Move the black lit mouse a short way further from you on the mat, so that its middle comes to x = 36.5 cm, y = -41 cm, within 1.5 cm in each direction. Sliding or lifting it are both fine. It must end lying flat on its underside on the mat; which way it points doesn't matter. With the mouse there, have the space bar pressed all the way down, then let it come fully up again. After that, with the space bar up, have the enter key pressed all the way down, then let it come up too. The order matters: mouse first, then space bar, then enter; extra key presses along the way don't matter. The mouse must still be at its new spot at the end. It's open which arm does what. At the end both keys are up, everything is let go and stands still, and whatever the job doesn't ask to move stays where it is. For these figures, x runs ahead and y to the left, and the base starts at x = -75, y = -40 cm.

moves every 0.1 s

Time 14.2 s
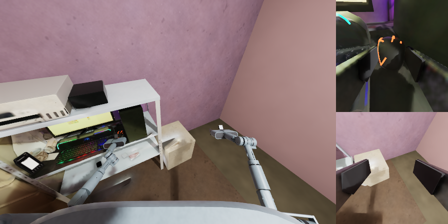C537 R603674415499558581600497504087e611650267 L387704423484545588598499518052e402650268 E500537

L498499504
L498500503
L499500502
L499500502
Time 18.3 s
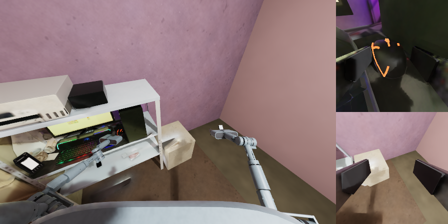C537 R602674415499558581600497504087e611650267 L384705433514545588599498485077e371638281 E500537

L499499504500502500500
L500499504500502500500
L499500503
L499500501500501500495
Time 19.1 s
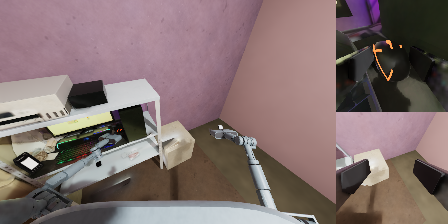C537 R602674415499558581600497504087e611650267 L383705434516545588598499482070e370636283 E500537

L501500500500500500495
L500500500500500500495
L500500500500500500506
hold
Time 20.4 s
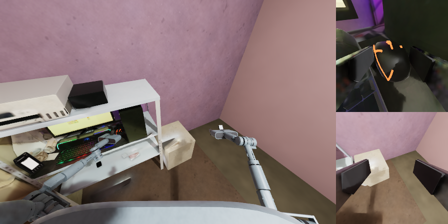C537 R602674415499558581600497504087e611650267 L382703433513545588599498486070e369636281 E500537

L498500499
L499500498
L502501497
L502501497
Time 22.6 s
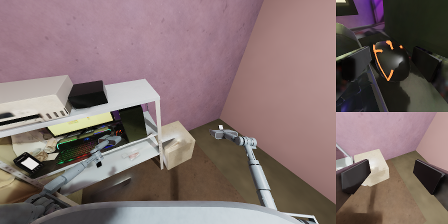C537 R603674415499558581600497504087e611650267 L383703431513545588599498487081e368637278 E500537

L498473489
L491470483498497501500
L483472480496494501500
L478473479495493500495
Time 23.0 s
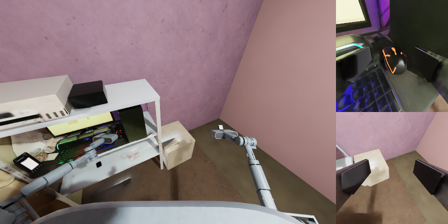C537 R602674415499558581600497504087e611650267 L377692424506549587600498494080e351629273 E500537

L474477478493492500495
L473477478493491500493
L473476478493491500493
L479482484495493500493
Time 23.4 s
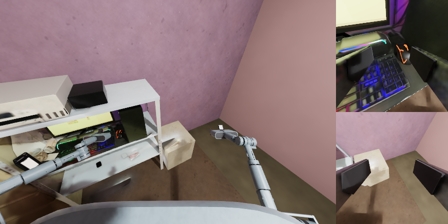C537 R602674415499558581600497504087e611650267 L366683414495558581600497508071e337617271 E500537

L485487490497496500493
L490491492498497500493
L490494493498497500494e495496496
L493497494498497500500
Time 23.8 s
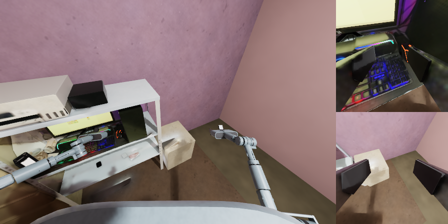C537 R602674415499558581600497504087e611650267 L361680410491561579599497514063e333614270 E500537

L493500494499498500494
L491503493499499500495
L492503494
L492503494499499500494
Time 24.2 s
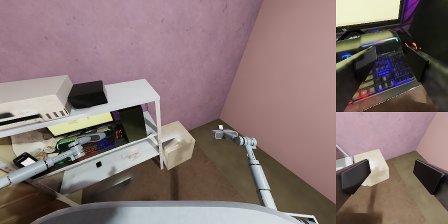C537 R602674415499558581600497504087e611650267 L358681408489562577599498515057e332613268 E500537

L491504492499499499495
L492504493
L491504493499499500494
L490505492499498500495
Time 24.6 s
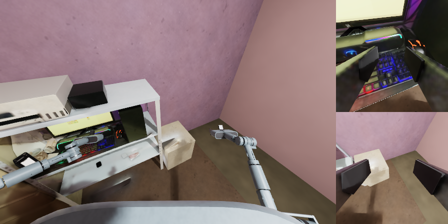C537 R602674415499558581600497504087e611650267 L354682404489564576599497517051e330611266 E500537

L492504494
L492505494499499500493
L490505492499498500495
L492503493
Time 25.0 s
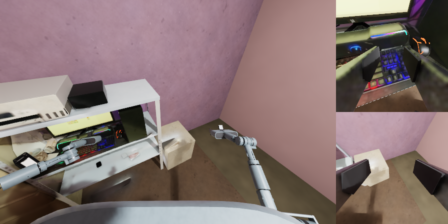C537 R602674415499558581600497504087e611650267 L351684401487564575598497519045e329611264 E500537

L492504493499499500495
L490505492499499500495
L492504494
L492505493499499500493
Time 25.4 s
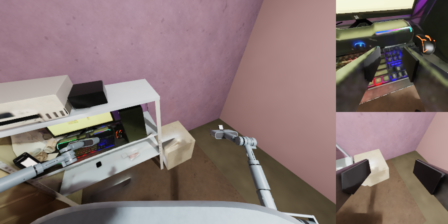C537 R602674415499558581600497504087e611650267 L347686399487565575598497520040e327610261 E500537

L490505492499498500495
L491504494
L492504493499499500495
L490504492499499500495
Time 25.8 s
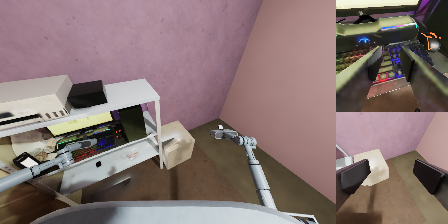C537 R602674415499558581600497504087e611650267 L343688396485566574598497522034e326609259 E500537

L492504494
L491505493499499501493
L490505492499498500495
L492504494
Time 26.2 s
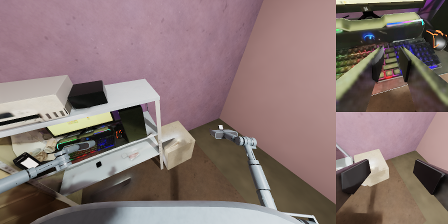C537 R602674415499558581600497504087e611650267 L340690393484567573597497524029e325608257 E500537

L492504493499499500495
L490505492499498500495
L492504494
L492504493499499500493
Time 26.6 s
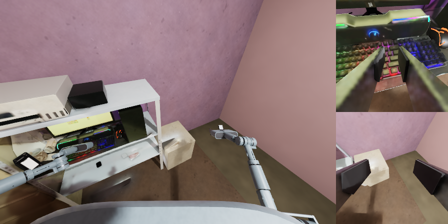C537 R602674415499558581600497504087e611650267 L337691390483568572597498526023e324608255 E500537

L490505492498499500495
L492504494
L492504493499499500495e500503493
L490505492499498500495e500503492
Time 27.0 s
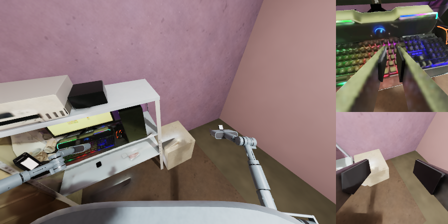C537 R602674415499558581600497504087e611650267 L332693387481569570596498527017e323607253 E500537

L492504493500499500495
L493504493500499500493
L491504493499499500495
L492504494
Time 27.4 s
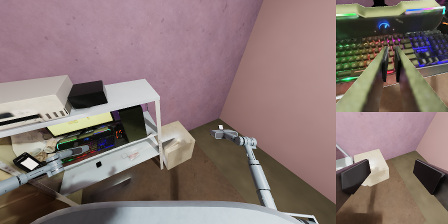C537 R602674415499558581600497504087e611650267 L329695384481570569596498528011e323606251 E500537

L495502496499499500500
L496502496
L495502496
L493503495500499500500
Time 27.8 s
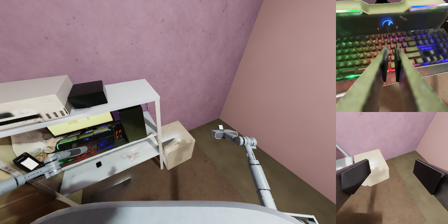C537 R602674415499558581600497504087e611650267 L327696382480570568596498529011e322606250 E500537

L495503496
L496502497
L496502497499499500495
L496503497499499500495
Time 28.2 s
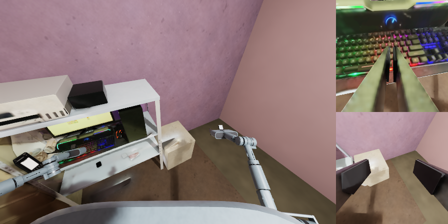C537 R602674415499558581600497504087e611650267 L325697380479571568595498530003e322605249 E500537

L497502498500500500496
L497502497
L497502497
L497502498
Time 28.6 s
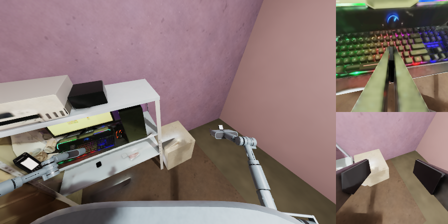C537 R602674415499558581600497504087e611650267 L324698379479571568595498531000e322605249 E500537

L497502498
L498501498499499500506
L498501498
L499501499
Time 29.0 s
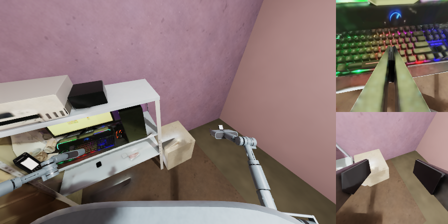C537 R602674415499558581600497504087e611650267 L323699378479571567595499531000e322605249 E500537

L498502499
L498502499
L498502499
L498503499
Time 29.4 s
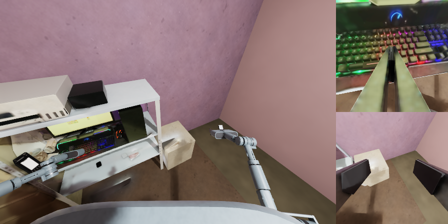C537 R602674415499558581600497504087e611650267 L322699378479571567595499531000e322605248 E500537

L498503498
L499502498
hold
hold
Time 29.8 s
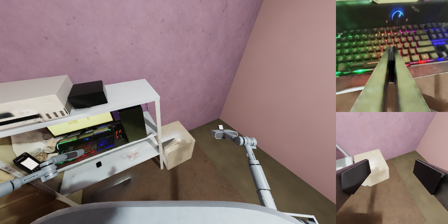C537 R602674415499558581600497504087e611650267 L322700378479571567595499531000e322605248 E500537

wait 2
L499501500
L498502500
L498502500
L499502500
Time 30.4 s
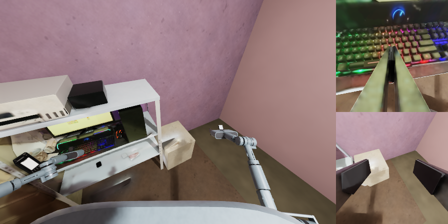C537 R602674415499558581600497504087e611650267 L321701377479571567595499532000e322606248 E500537

L498502500
L498502500
L499502499
L500503500
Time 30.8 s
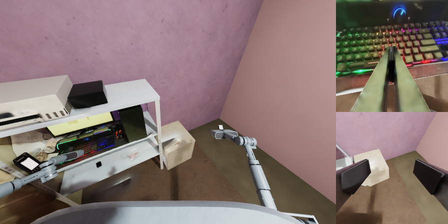C537 R602674415499558581600497504087e611650267 L320702377479571567595499532000e322606248 E500537

L500502500
L500502500
L500503500
hold
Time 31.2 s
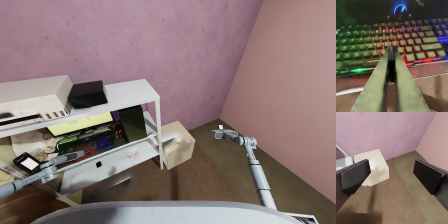C537 R602674415499558581600497504087e611650267 L320703377479571567595499532000e323607248 E500537

L500502500
L500503500
hold
L500502500
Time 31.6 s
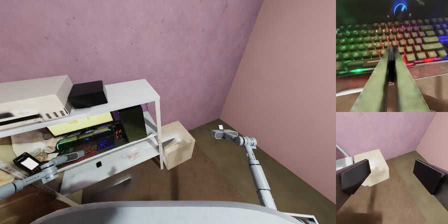C537 R602674415499558581600497504087e611650267 L320704377479571567595499532000e323608248 E500537

L500500500
L500500500
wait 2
L500493500
L500486500501501500500
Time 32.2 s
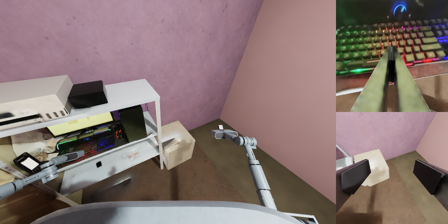C537 R602674415499558581600497504087e611650267 L321702377479571567595499531000e323607248 E500537

L508482508
L515481515
L515485515
L511490512
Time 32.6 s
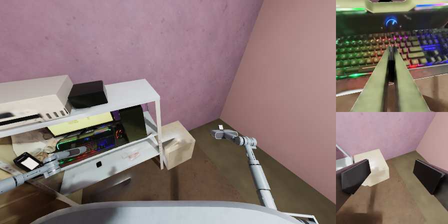C537 R602674415499558581600497504087e611650267 L326696382479571567595498531000e322605251 E500537

L509493510
L509492510
L509492509
L508492509
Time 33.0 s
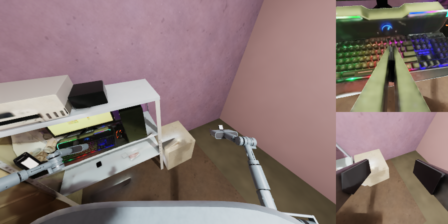C537 R602674415499558581600497504087e611650267 L329693386479571567595499531000e323605254 E500537

L505496506
L506499507
L509501509
L507501507
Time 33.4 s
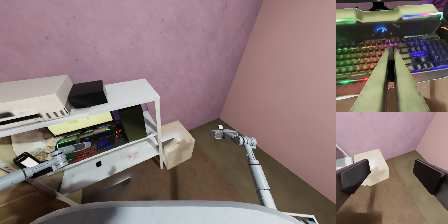C537 R603674415499558581600497504087e611650267 L332692389479571568595498531000e324607257 E500537

L506503507
L507505508
L508505508
L507505507
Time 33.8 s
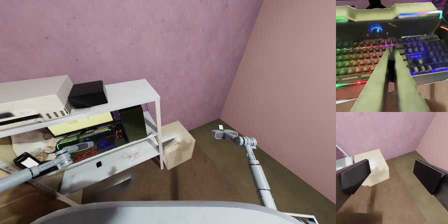C537 R602674415499558581600497504087e611650267 L335695392479571567595498531000e327610260 E500537

L507505506
L506504506
L505503505
L503502503
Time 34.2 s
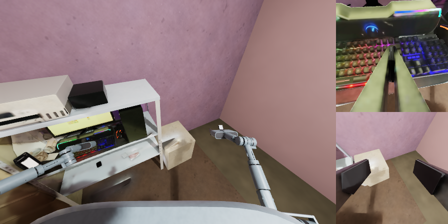C537 R603674415499558581600497504087e611650267 L337696394479571568595498531000e329612261 E500537

L502502503
L503503503
L503503503
L503503503
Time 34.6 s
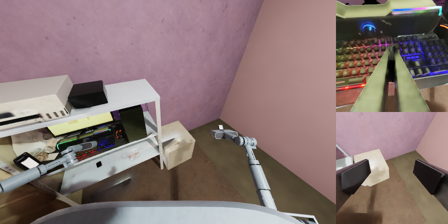C537 R603674415499558581600497504087e611650267 L338698395479571567595498531000e330613262 E500537

L503502503
L502502503
L502502503
L502502502
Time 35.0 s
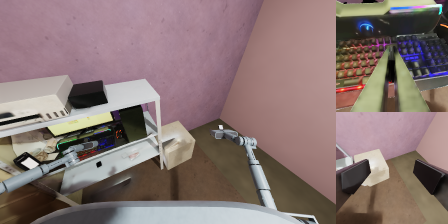C537 R603674415499558581600497504087e611650267 L339699396479571567595498531000e331615263 E500537

L502502502
L502502502
L502502502
L502501502
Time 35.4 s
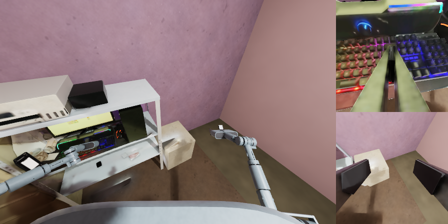C537 R603674415499558581600497504087e611650267 L340700396479571567595498531000e332616264 E500537

L501502502
L501503502
L501503501
L501503501
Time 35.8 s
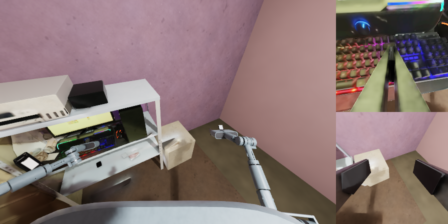C537 R603674415499558581600497504087e611650267 L340701397479571567595498531000e333616264 E500537

L501502501
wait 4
L499500499
L498500499
L497501499
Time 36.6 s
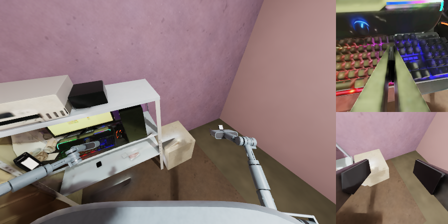C537 R603674415499558581600497504087e611650267 L341701397480571568595498531000e333617265 E500537

L497501499
L498500499
L498500499
L499502500
